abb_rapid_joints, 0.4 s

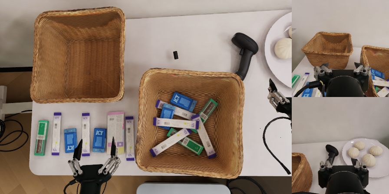R joints -58 57 17 106 53 -41 29, 587 -281 155, 80 0 -60, -4 -100 -6, 66. L joints 93 -75 -29 -137 -27 41 -22, 419 250 227, 87 5 -50, 8 -100 4, 90. Camera 433 45 905, 15 10 -98, 0 -99 -10
T_ROB_R: MoveAbsJ [-58.1,57.0,17.2,105.9,52.8,-41.5,28.9], vmax, fine, tool0;
T_ROB_R: g_MoveTo 66.5;
T_ROB_L: MoveAbsJ [93.2,-75.2,-29.0,-137.2,-26.6,41.3,-22.0], vmax, fine, tool0;
T_ROB_L: g_MoveTo 89.8;

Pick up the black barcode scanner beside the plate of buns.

T_ROB_R: MoveAbsJ [-20.4,48.7,-16.5,86.6,108.2,-41.5,58.4], vmax, fine, tool0;
T_ROB_R: g_MoveTo 65.7;
T_ROB_L: MoveAbsJ [62.5,-49.0,-13.0,-141.1,-95.4,40.4,-82.1], vmax, fine, tool0;
